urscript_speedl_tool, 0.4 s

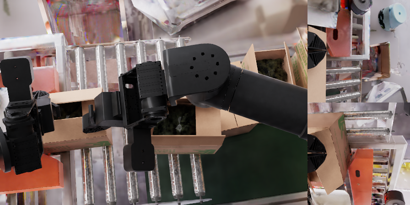R -135 879 196, -57 82 -7, -82 -57 -10, 0. L -243 877 255, -13 83 55, 99 7 12, 0. Camera 1209, 0 96 27, 100 0 0

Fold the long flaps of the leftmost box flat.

speedl(in_tool([-0.032, -0.030, 0.040, 0.00, 0.00, 0.00]), a=5) # right
rq_move(255) # right
speedl(in_tool([-0.051, 0.004, 0.027, 0.00, 0.00, 0.00]), a=5) # left
rq_move(255) # left
